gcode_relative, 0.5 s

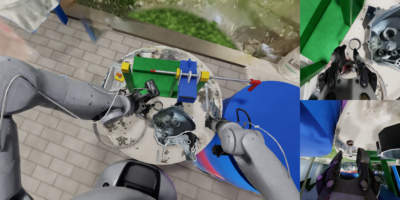R 436 -233 52, 41 11 -91, -25 97 0, 44. L 435 50 50, 45 -50 -74, -74 -67 0, 19. Camera 233 -4 805, 27 8 -96, 28 -96 0

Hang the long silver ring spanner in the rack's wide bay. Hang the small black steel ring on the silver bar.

T1 G91 G1 X6.8 Y3.1 Z-20.0 A0.0 B0.0 C0.0 S44.4
T2 G91 G1 X9.9 Y-11.0 Z-10.2 A0.0 B0.0 C0.0 S18.9
